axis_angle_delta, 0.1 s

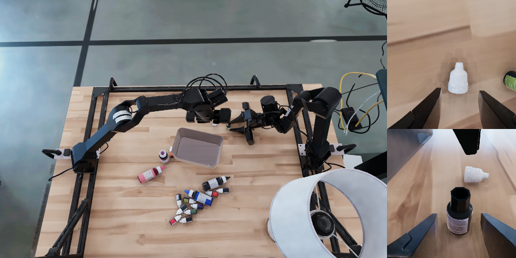R 172 -151 17, -1 93 -37, 100 1 -1, 31. L 185 -63 44, 12 -32 -94, -19 -94 29, 26. Camera -304 12 1019, 42 1 -91, -1 -100 -1

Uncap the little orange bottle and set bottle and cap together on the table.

right position: 0.0 -0.5 1.4; rotation: 0.68 -0.60 0.43 0.9; gripper: 3.2
left position: -1.3 3.1 4.3; rotation: 0.29 0.72 0.63 1.2; gripper: 2.6
